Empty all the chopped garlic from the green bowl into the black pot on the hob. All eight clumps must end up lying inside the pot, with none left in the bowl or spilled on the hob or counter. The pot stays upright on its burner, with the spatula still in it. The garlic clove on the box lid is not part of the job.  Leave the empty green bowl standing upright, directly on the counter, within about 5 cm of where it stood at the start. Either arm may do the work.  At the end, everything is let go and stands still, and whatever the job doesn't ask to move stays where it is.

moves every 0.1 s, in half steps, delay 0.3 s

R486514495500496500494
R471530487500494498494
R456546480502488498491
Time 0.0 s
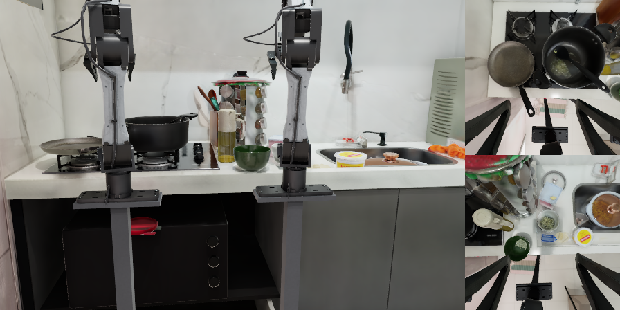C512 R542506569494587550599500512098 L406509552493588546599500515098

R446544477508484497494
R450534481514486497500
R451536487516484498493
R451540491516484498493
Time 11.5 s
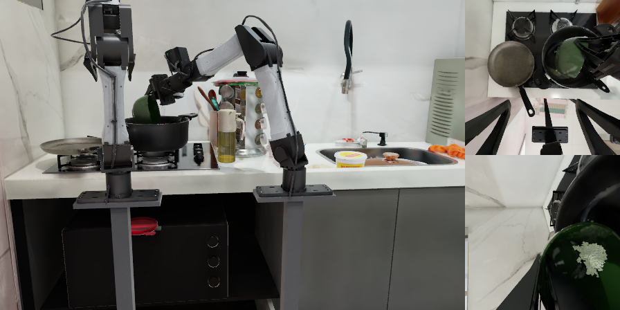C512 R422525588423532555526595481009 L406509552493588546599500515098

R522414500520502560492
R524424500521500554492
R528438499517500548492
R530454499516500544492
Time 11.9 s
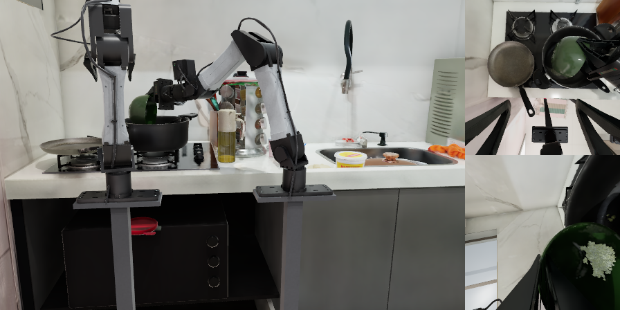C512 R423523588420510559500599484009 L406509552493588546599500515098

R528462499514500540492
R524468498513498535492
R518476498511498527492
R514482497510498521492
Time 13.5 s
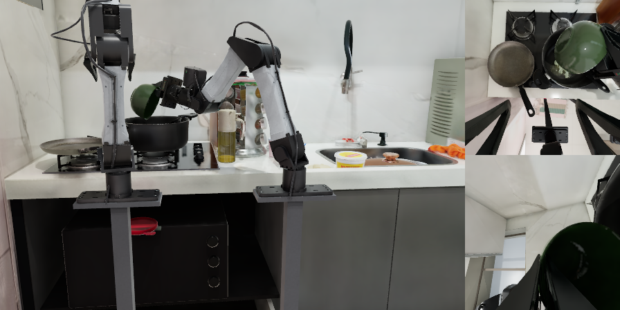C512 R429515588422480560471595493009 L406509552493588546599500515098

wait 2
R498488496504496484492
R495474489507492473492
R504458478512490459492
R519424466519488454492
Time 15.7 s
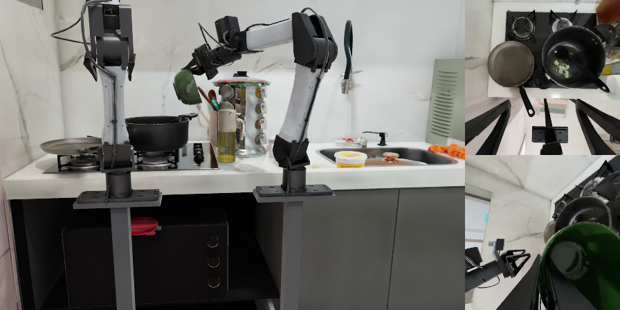C512 R459501568415531542541589518009 L406509552493588546599500515098

R576520447514480461492
R576530447514480461492
R576540447514478459492
R567538450512478463492
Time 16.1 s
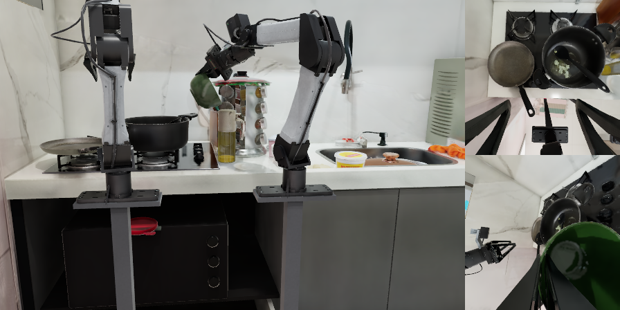C512 R471505564419543541555579526008 L406509552493588546599500515098

R565554450512478459492
R565570450510476457492
R559572452506478458492
R561584456504480456492
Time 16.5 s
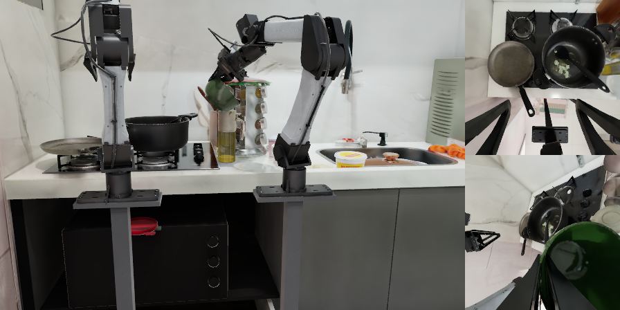C512 R481509561425553541566567535008 L406509552493588546599500515098

R558588459507480452492
R554582463506484456492
R553586467508484455492
R553590471511484453492
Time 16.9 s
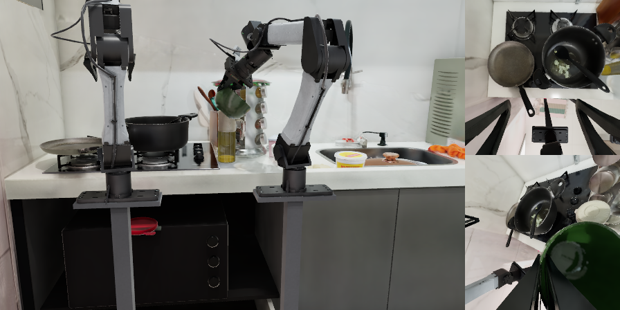C512 R488518558431562538572554544008 L406509552493588546599500515098

R549582473508486457492
R545584476510486455492
R540584482515486453492
R534572483514486457492
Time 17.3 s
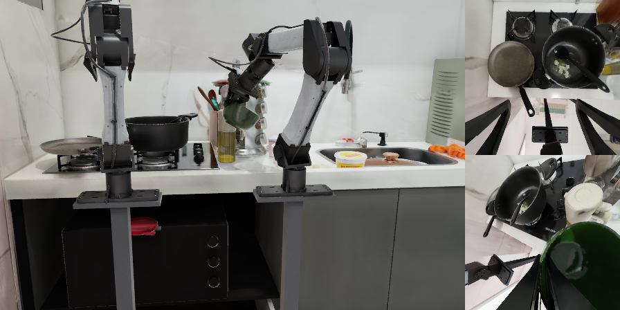C512 R493530556440571537577538551008 L406509552493588546599500515098

R531574489516486455492
R530574497519484454492
R526564499516486459492
R528570499516488455492
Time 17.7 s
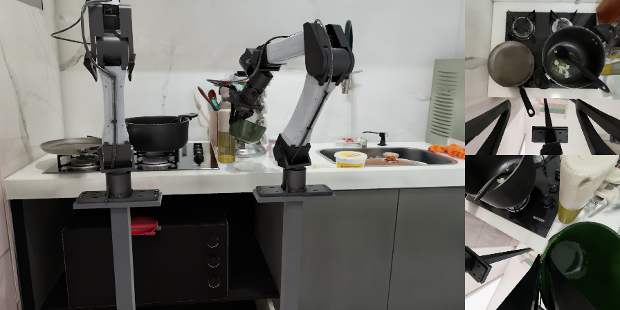C512 R497543554452580537580522556008 L406509552493588546599500515098

R528572503519488454492
R528568503514488455492
R528564503509494465492
R525552507507498475492
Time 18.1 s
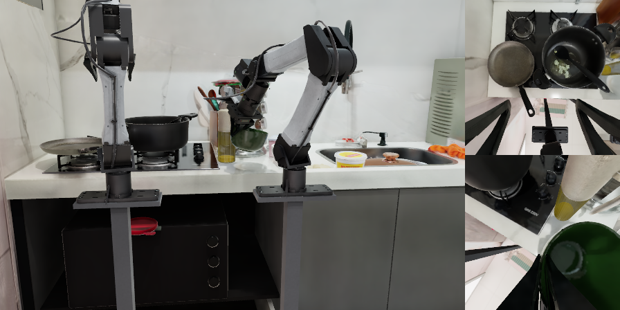C512 R498552554461583541578506562008 L406509552493588546599500515098

R522548504506498478493
R520544502502496480492
R520538500502496482492
R520534498502496484492
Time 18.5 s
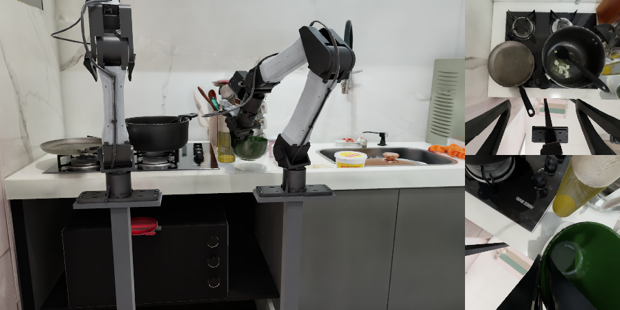C512 R499561554469584543577496564008 L406509552493588546599500515098

R522532496500498484492
R522534496498498484492
R522534496498498484492
R523534494498498484492
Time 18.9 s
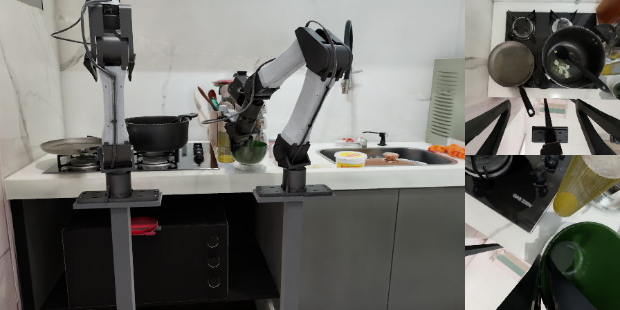C512 R498565555469584544576494565008 L406509552493588546599500515098

R523528492498498484492
R523522490498498484492
R523518490498498484492
R523520490498498482492
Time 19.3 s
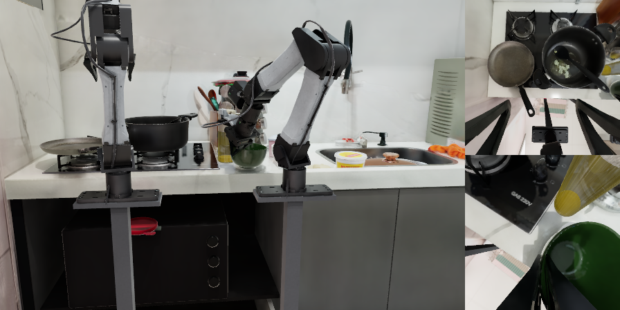C512 R498567556469584545576494565008 L406509552493588546599500515098

R525520488496498481492
R527520489496498481492
R525520488496500483492
R521518486493500485492
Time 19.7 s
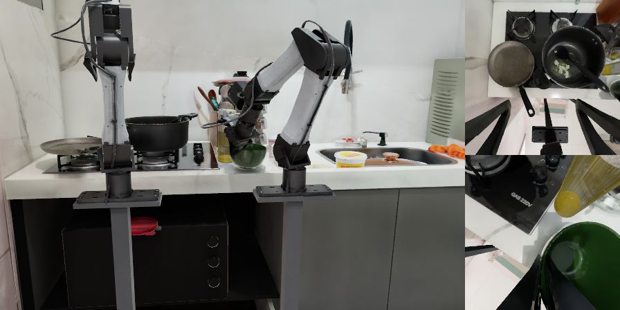C512 R498568556468583545576493565008 L406509552493588546599500515098

R517514488493500489492
R513510489495500493492
R507506493
R502502496
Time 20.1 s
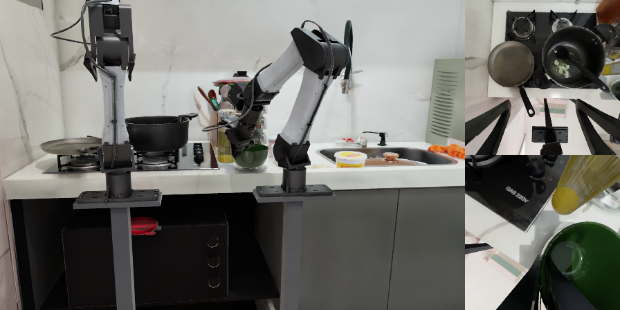C512 R500569556473585545575489565008 L406509552493588546599500515098

hold
R500500498498500500538
R498500498498500500538
R498500498498500502526
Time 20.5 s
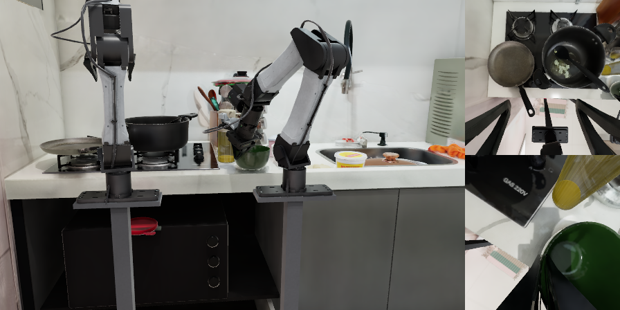C512 R501570555474586544574489566008 L406509552493588546599500515098

hold
R498500496
R496500496
R501472490
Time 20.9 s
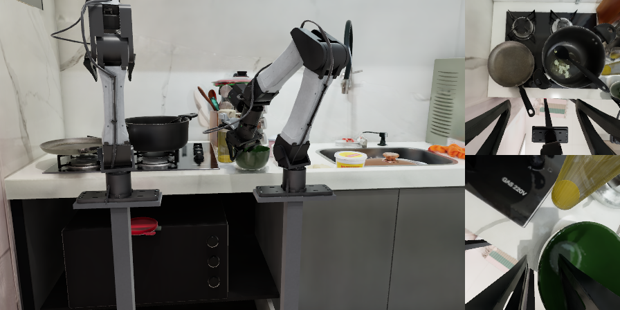C512 R501570555475586544574488566045 L406509552493588546599500515098

R504444484
R511398475
R513366469
R522360458
R529372447492502495500
R527428450487502493500
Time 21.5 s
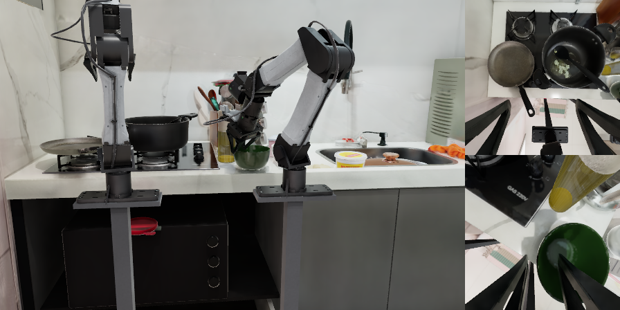C512 R502560554474585546575488565045 L406509552493588546599500515098

R522474460487502493500
R519508472487504493500
R512508481490504495500
R507502491
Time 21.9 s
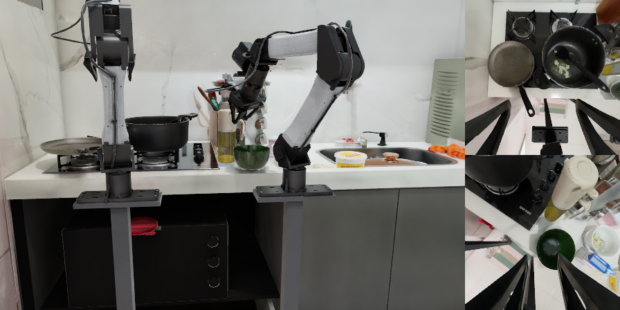C512 R503539551472583548574488566045 L406509552493588546599500515098

R503498494
R500496496
R500494500
R500494502
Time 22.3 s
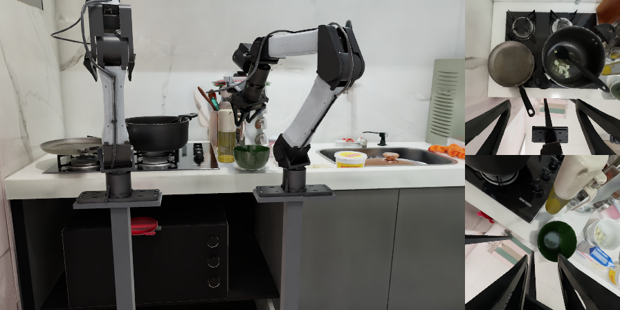C512 R505541548475586544574488566045 L406509552493588546599500515098

R500494504
R500494504
R500496502
hold
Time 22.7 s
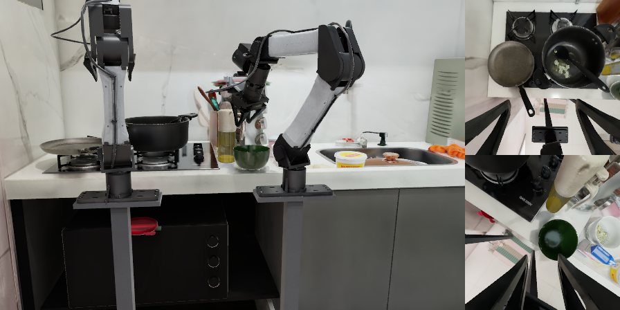C512 R505541547475587543575489566045 L406509552493588546599500515098

hold
hold
hold
hold
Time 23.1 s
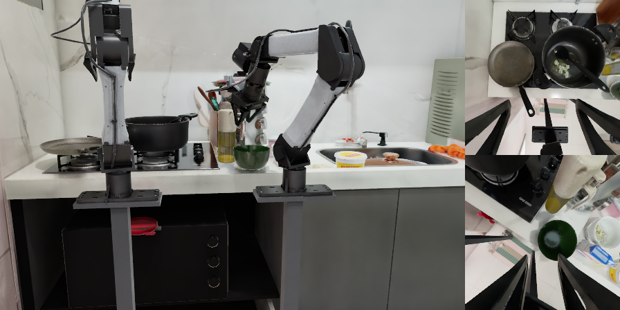C512 R505540548475586543575489565045 L406509552493588546599500515098

hold
hold
hold
hold
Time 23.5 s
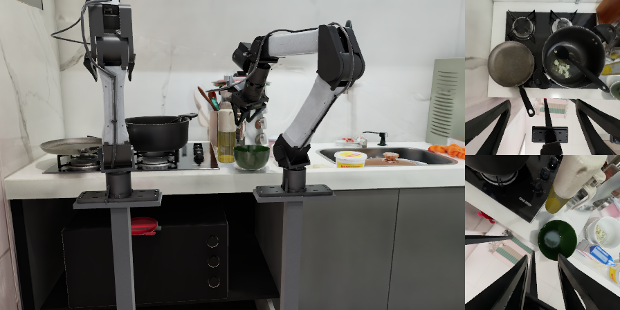C512 R505540548475586543575489565045 L406509552493588546599500515098

hold
hold
hold
hold
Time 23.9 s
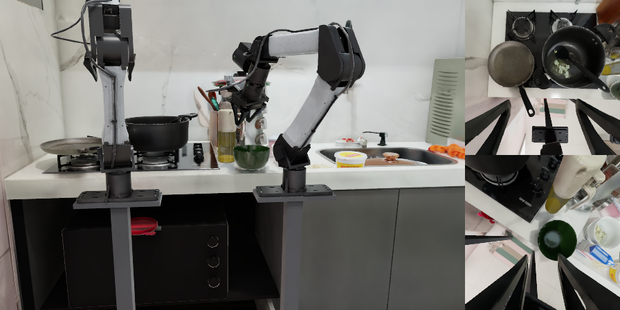C512 R505540548475586544575489565045 L406509552493588546599500515098

done
